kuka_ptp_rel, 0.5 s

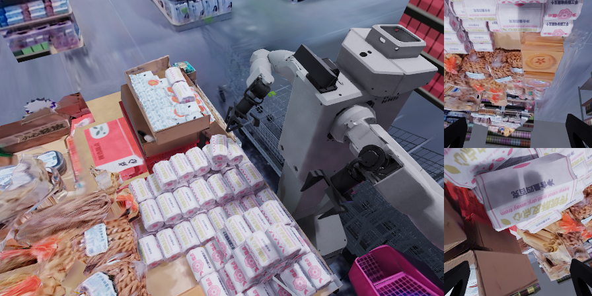R joints 17 -61 -3 160 60 5 84, 326 -225 334, 67 4 -74, 34 87 36, 89. L joints -48 71 91 -153 7 -40 91, 285 315 522, 61 -6 -79, -3 99 -11, 89. Camera 694 622 1297, -24 -59 -77, -93 37 1

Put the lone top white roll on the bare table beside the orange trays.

R: PTP_REL {A1 -14.52, A2 2.55, A3 12.36, A4 -1.95, A5 -0.96, A6 -5.83, A7 9.83}
L: GRIP(89.3)
